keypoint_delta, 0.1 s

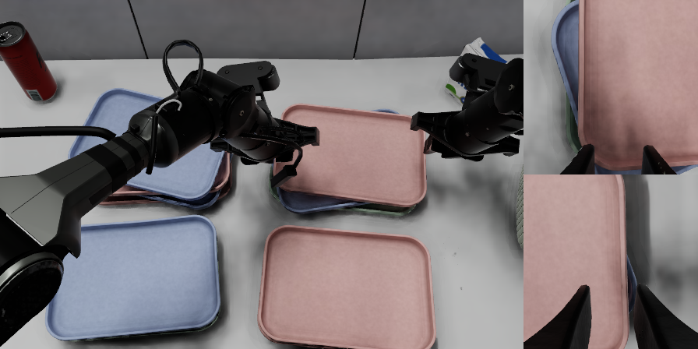R 250 620 400, -17 94 30, 96 23 -16, 23. L 18 612 387, 31 91 28, 95 -28 -12, 23. Camera 724, -1 87 50, 100 1 0

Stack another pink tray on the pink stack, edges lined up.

R502496518493499497501502496 L497502521499501498490501502
